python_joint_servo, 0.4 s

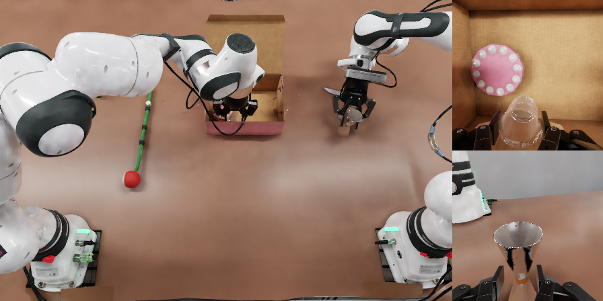R joints -30 58 43 -99 -6 82 -144, 354 -383 53, -91 20 -36, 22 97 -1, 45. L joints -47 35 -8 -100 6 131 -58, 380 3 65, -4 4 -100, -2 -100 -4, 53. Camera -121 20 1020, 37 1 -93, -1 -100 -1
right.servo_j([-0.529, 1.013, 0.749, -1.734, -0.098, 1.425, -2.516])
right.gripper.move(0.045)
left.servo_j([-0.825, 0.604, -0.144, -1.753, 0.100, 2.292, -1.012])
left.gripper.move(0.053)

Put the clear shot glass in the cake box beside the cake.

right.servo_j([-0.550, 0.995, 0.757, -1.764, -0.086, 1.463, -2.518])
right.gripper.move(0.003)
left.servo_j([-0.829, 0.641, -0.141, -1.745, 0.103, 2.339, -1.015])
left.gripper.move(0.066)
